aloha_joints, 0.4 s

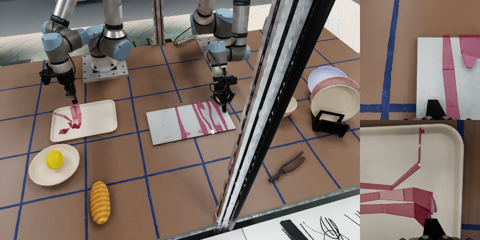R joints 42 -100 143 -139 -84 43, 350 -515 74, 14 0 -99, -99 0 -14, 2. L joints -98 -118 -133 17 95 -7, 543 183 24, 58 0 -81, 0 -100 1, 0. Camera 1324 -241 918, -65 16 -75, 25 97 0
[-1.717, -2.058, -2.322, 0.298, 1.653, -0.130, 0.00, 0.741, -1.745, 2.494, -2.431, -1.469, 0.745, 0.02]

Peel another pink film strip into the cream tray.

[-1.717, -2.058, -2.322, 0.298, 1.653, -0.130, 0.01, 0.743, -1.741, 2.500, -2.438, -1.471, 0.746, 0.00]
